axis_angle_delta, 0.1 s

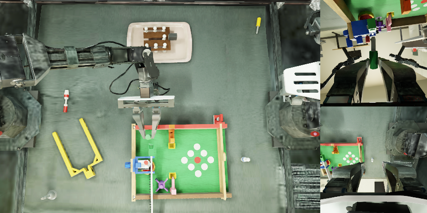R 0 -297 338, -1 0 -100, 0 -100 0, 35. L -63 16 143, -93 -7 -37, 2 -99 13, 14. Camera -116 -4 858, 18 -2 -98, 0 -100 2

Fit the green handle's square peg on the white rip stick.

right rotation: -0.90 0.06 -0.44 0.1; gripper: 3.6
left position: -1.7 -0.8 1.1; rotation: 0.65 0.76 -0.06 5.9; gripper: 0.0
